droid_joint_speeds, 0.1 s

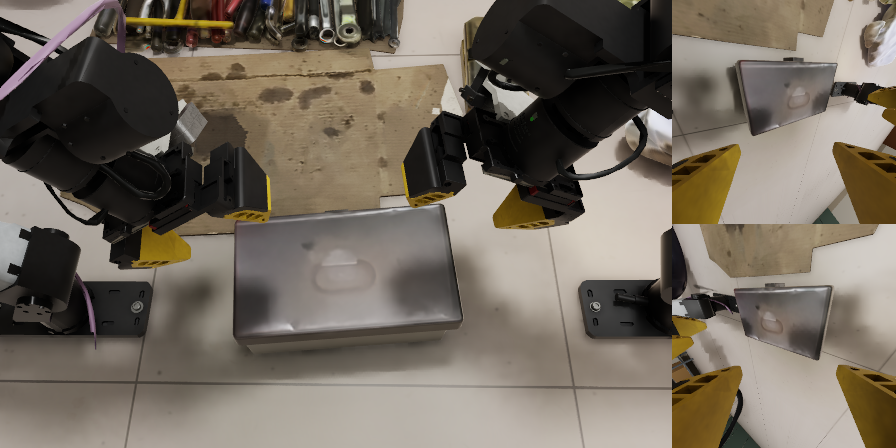R joints 78 64 65 -61 -11 76, 24 -94 214, -9 51 -85, 6 -85 -52, 94. L joints -91 54 60 -64 -1 -98, 0 130 214, 1 -53 -85, 13 -84 53, 94. Camera -258 -6 707, 47 5 -88, 2 -100 -5

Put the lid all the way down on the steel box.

done
